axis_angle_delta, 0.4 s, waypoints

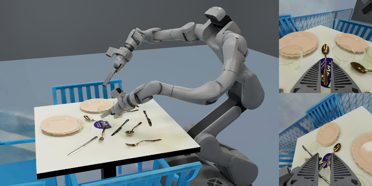R 630 -138 221, 65 25 -72, -17 -88 -45, 37. L 663 -37 69, 43 -70 -57, -83 -56 7, 30. Camera 1053 1629 822, -32 -88 -34, -94 34 0

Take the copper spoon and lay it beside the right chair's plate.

right position: 0.0 0.0 0.0; gripper: 3.8
left position: 0.4 -0.5 -1.4; rotation: -0.57 0.81 -0.08 0.8; gripper: 3.0
